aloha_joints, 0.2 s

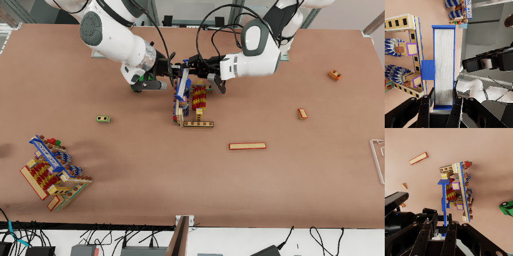R joints 18 11 22 -105 31 118 35, 419 -41 335, -25 46 -85, -23 -88 -41, 28. L joints -6 8 -34 -128 -85 128 31, 357 -5 292, -21 -88 -42, 0 -43 90, 44. Camera 839 24 935, -32 0 -95, -1 100 0
[-0.110, 0.145, -0.598, -2.229, -1.489, 2.237, 0.543, 0.50, 0.311, 0.186, 0.390, -1.836, 0.534, 2.055, 0.607, 0.32]

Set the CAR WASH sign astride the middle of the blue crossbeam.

[-0.110, 0.145, -0.598, -2.229, -1.487, 2.237, 0.543, 0.05, 0.313, 0.206, 0.396, -1.845, 0.545, 2.076, 0.589, 0.32]
